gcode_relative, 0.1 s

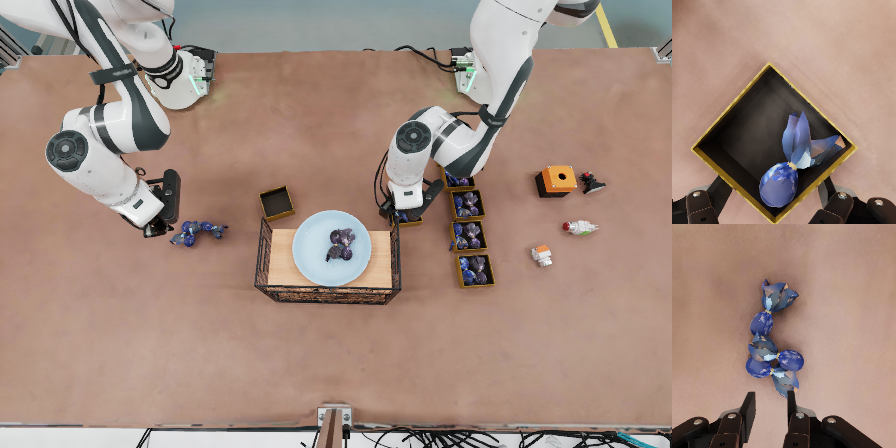R 513 -428 117, 0 0 -100, 99 12 0, 30. L 424 188 13, 0 4 -100, 77 -64 -3, 75. Camera 825 29 934, -35 -2 -94, 0 100 -2

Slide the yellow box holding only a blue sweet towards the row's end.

T1 G91 G1 X0.0 Y0.0 Z0.0 A0.0 B0.0 C0.0 S29.6
T2 G91 G1 X11.3 Y8.1 Z-1.4 A-0.2 B0.0 C0.3 S74.8
